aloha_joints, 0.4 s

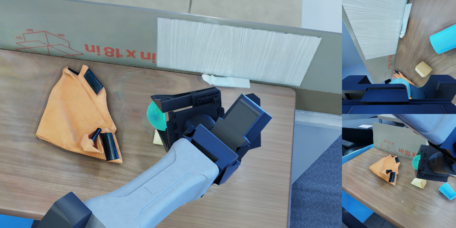R joints -34 95 60 -27 -46 44, 355 -63 104, 67 42 -61, -58 -21 -79, 56. Camera 43 -140 823, 40 7 -91, 17 -99 0
[-0.586, 1.663, 1.048, -0.467, -0.808, 0.766, 0.76]

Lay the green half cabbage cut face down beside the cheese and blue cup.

[-0.667, 1.770, 1.158, -0.728, -0.738, 0.917, 0.69]
